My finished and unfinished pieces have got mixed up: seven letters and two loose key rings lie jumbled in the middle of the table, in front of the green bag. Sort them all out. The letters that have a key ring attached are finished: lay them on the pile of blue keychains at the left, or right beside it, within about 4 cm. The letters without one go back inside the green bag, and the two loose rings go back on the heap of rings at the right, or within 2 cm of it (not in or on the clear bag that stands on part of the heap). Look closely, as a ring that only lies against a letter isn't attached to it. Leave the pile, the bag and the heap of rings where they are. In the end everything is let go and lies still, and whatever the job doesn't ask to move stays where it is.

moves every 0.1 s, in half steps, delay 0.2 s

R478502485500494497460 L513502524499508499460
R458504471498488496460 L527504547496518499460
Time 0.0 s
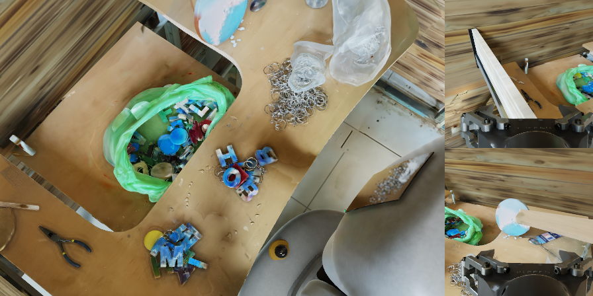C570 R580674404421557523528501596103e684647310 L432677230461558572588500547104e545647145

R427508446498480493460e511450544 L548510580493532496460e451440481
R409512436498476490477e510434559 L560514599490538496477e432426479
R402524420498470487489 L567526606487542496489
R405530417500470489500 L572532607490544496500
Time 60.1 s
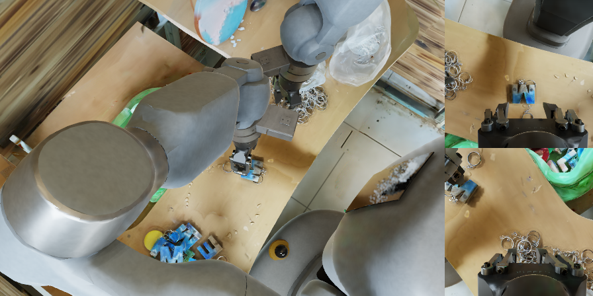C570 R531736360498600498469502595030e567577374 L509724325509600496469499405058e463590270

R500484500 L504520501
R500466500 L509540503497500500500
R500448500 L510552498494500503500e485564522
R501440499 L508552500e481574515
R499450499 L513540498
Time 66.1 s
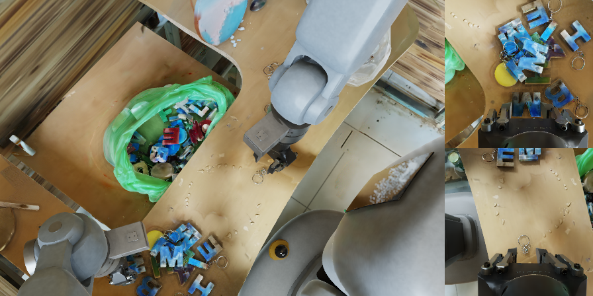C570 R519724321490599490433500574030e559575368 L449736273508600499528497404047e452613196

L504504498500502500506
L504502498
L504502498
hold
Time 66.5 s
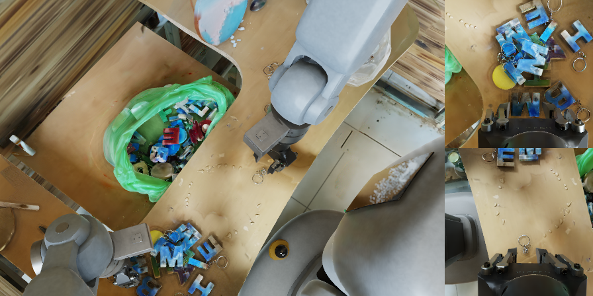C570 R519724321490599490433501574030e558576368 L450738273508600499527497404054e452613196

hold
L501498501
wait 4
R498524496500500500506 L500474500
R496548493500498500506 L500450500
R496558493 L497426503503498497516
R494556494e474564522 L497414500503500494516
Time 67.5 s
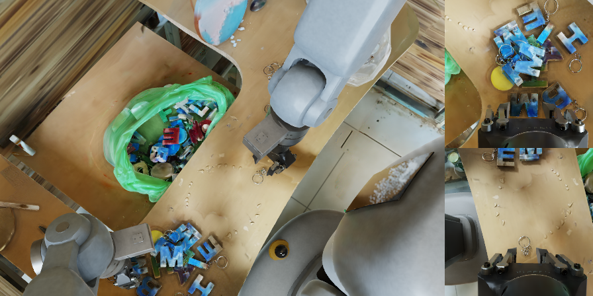C570 R519726321490599490432500574032e557577368 L451737272508600499527496404054e452613196

R494544497e486558526 L490406496509500479512
R496532496 L487402493516498466500
R494518500 L470424491512494473500
R497514500 L474444495509496481500
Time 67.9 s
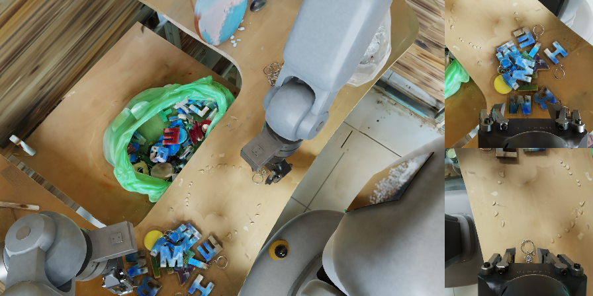C570 R518737319491599490432501573036e551589372 L452718271521598502525497403070e456610188

R497508503e503514508 L486472497504498490500
R499504501e503510508 L489490500
L496498502
hold
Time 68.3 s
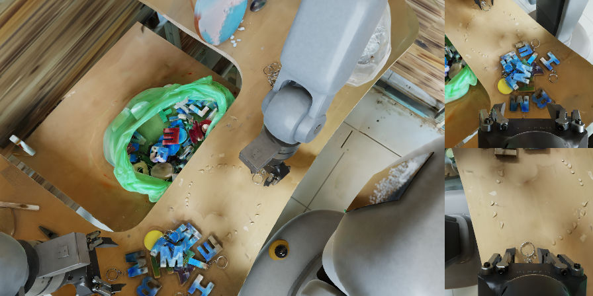C570 R518739319491599490432501573036e550592372 L449709270532594507527498404070e459611183

hold
R499500501500500500463
R499500501500500500463
R500500500500500500475
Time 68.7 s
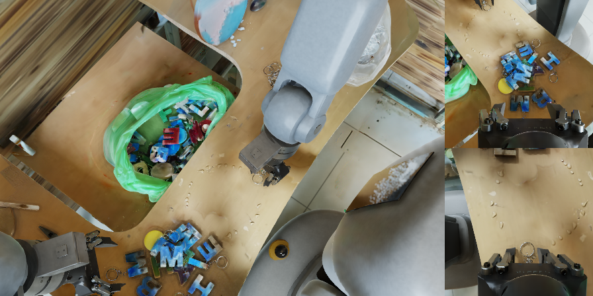C570 R518739319491599490432501573030e550592373 L449709270532594507527498404070e459611184

R500500500500500500477
R500500500500500500477
R500500500500500500477
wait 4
R500486500
R501470499
R502448504
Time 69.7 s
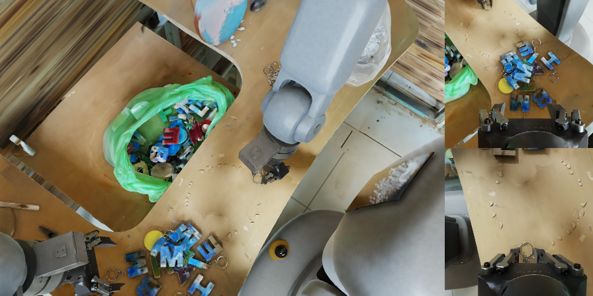C570 R518739319491599490432501573024e551591373 L448709270532594507527498404070e459611184

R503436508
R511446546501500499490
R522462579504500496490
R525476601507502496490e552446495
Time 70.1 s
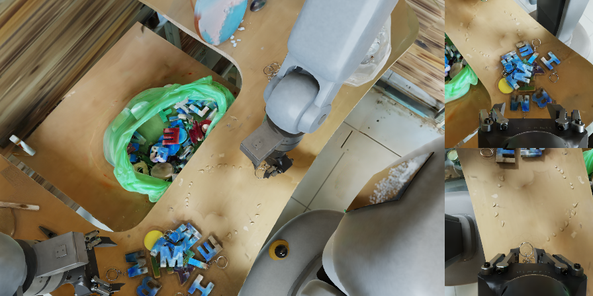C570 R519730321491599490431501573024e557583373 L448709270532594507527498404070e459611184

R522482601507502496490e542448485
R516486585506502497490
R510488559
R503494528e507484490
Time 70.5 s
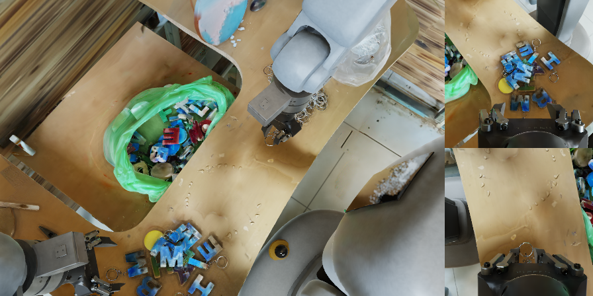C570 R524725339495600493431501573024e567574372 L448709270532594507527498404070e459611184

R499496510e493488487
hold
hold
hold
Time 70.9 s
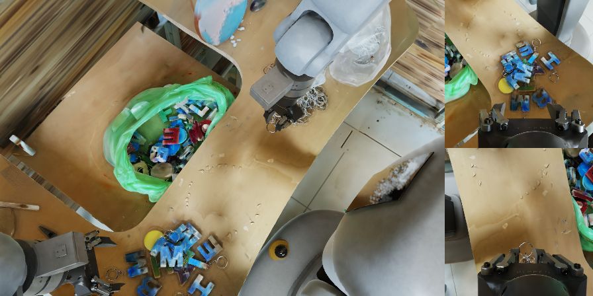C570 R525724344495600494432501573024e569571371 L448709270532594507527498404070e459611184

hold
R520498517503500497490
R540498533504500496490
R556512543506500494490
R562524545503500494490e513498504
R547540531e493516510
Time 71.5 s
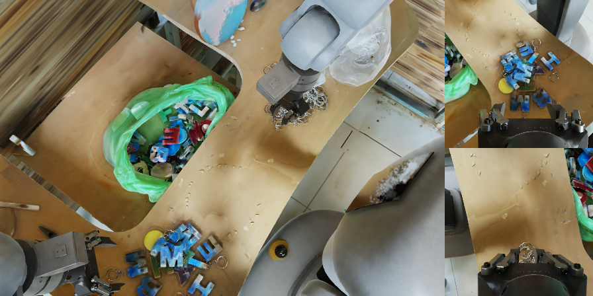C570 R530724349497600496432501573024e571571371 L448709270532594507527498404070e459611184

R530552521
R513548507
R507538504
R500520503500500500514
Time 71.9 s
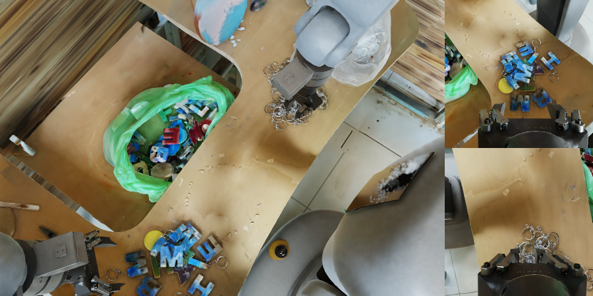C570 R538732354499600497432501573024e571573374 L448709270532594507527498404070e459611184

R501508501500500500507
R499500501501500501505
hold
hold
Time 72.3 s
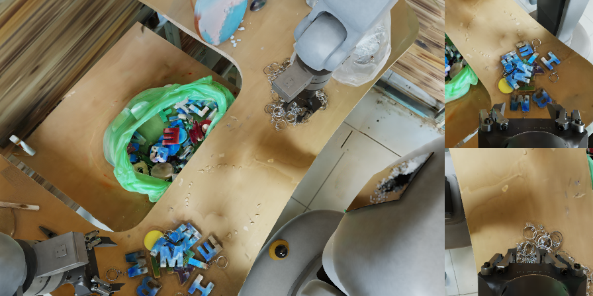C570 R538736355499600497432502573031e569577375 L448709270532594507527498404070e459611184

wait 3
R500472500
R500444500
R499420501496500504539
R502412504492500509539
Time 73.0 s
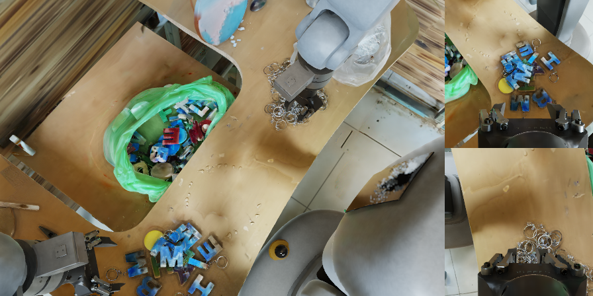C570 R538732355499600497432501573030e572574374 L448709270532594507527498404070e459611184

R503408511482500522528
R507406513472502532510
R512428514475504529500e666496501
R506446511482502522500e622510497
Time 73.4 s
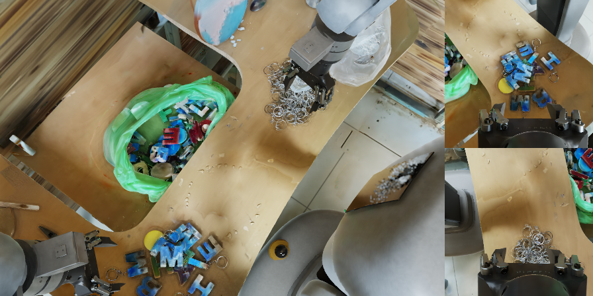C570 R539715355488598486431502573068e592563370 L448709270532594507527498404070e459611184

R502472504492500512500
R497490509
hold
hold
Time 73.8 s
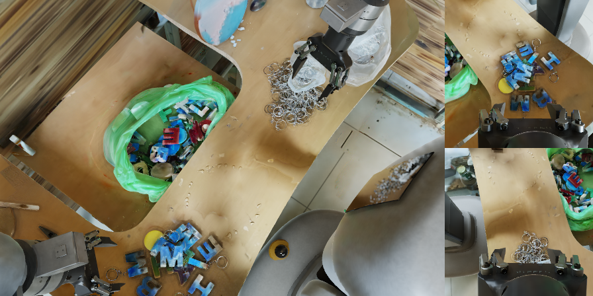C570 R540706357476594476432501573069e614563370 L448709270532594507527498404070e459611184

hold
hold
hold
hold
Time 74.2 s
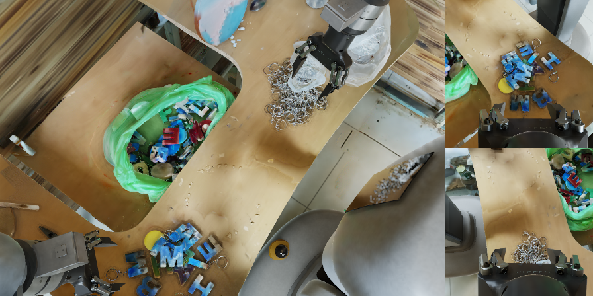C570 R540706357476594477432501573069e614563370 L448709270532594507527498404070e459611184

hold
hold
hold
hold
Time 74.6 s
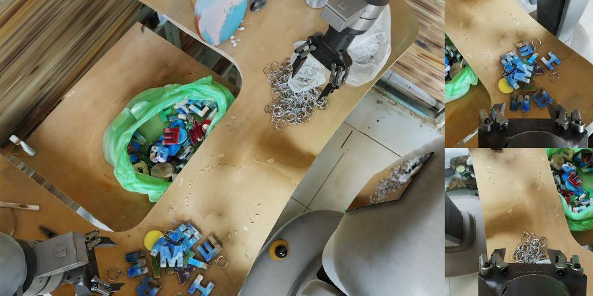C570 R540706357476594477432501573069e614563370 L448709270532594507527498404070e459611184

hold
hold
hold
hold
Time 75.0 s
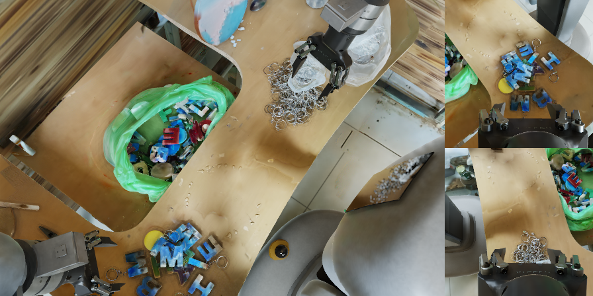C570 R540706357476594477432501573069e614563370 L448709270532594507527498404070e459611184

done
